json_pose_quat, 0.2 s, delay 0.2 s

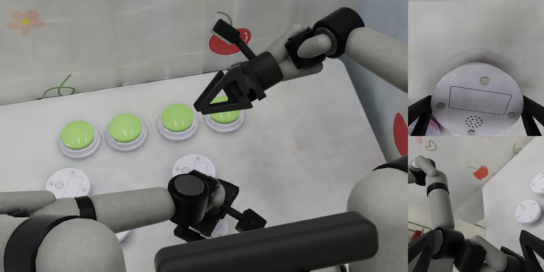R 403 -35 305, -26 94 -24, 63 -2 -77, 89. L 313 -22 41, 0 0 -100, -77 64 0, 90. Camera -176 86 1109, 54 -11 -83, -21 -98 0
{"right": {"position": [0.403, -0.035, 0.305], "rotation": [0.606, -0.705, -0.349, -0.117], "gripper": 0.089}, "left": {"position": [0.313, -0.022, 0.041], "rotation": [0.003, -0.425, 0.905, 0.000], "gripper": 0.090}}

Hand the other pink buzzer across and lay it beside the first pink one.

{"right": {"position": [0.403, -0.034, 0.305], "gripper": 0.090}, "left": {"position": [0.317, -0.016, 0.070], "rotation": [0.001, -0.423, 0.906, 0.003]}}
